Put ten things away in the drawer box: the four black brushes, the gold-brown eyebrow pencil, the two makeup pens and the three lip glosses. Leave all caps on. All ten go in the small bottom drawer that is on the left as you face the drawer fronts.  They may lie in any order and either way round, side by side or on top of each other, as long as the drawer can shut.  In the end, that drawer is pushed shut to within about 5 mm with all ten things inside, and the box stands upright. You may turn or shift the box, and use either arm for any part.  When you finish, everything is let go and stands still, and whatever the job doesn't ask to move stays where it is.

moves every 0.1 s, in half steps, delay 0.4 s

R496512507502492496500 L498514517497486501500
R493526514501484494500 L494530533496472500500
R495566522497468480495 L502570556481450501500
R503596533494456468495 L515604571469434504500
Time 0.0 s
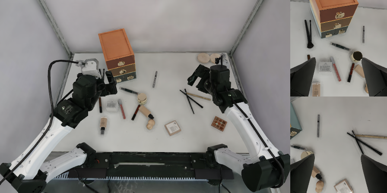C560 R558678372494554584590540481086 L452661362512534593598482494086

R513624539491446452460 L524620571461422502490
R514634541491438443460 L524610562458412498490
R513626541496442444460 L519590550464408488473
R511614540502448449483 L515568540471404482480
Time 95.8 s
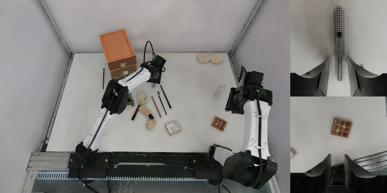C560 R594693339514591540594501465023 L511736415511583555598500480032

L496520491495500504468
L493520487493500505480
L493522487493500505493
L491522486493500505493
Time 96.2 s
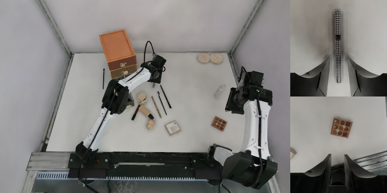C560 R594693339514591540594501465023 L512736416512582556598499480021

L491522486493500505493
L489504483492500507493
L486488479489500508493
L475450466492500507493
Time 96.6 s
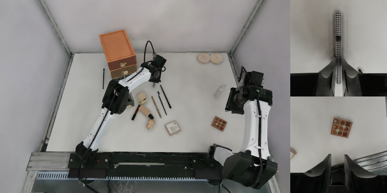C560 R594693339514591540594501465023 L512736416512582556598499480008

L465416455495500504492
L440388425497496501492
L419352405499492497492
L407334394504476488492
L403334397508460481492
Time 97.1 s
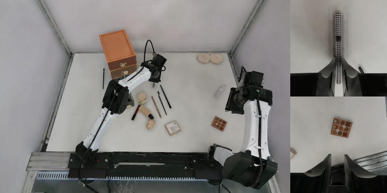C560 R594693339514591540594501465023 L511736414510584554598501480009

L391366393506444476492
L380398394503434477493
L367432401504432475493
L361450413507432474492
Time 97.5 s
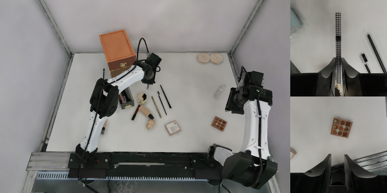C560 R594693339514591540594501465023 L499716399510584553599498485009

L368498455508442477492
L381532503511450479492
L413562536508466489492
L438578544504478497492
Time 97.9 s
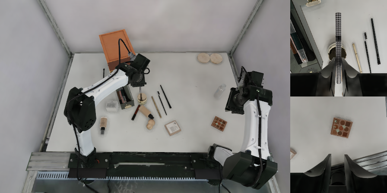C560 R594693339514591540594501465023 L484702382506582557598485510009

L463562535500490500492
L473556522496494503492
L477542506495496504492
L476528499495496504492
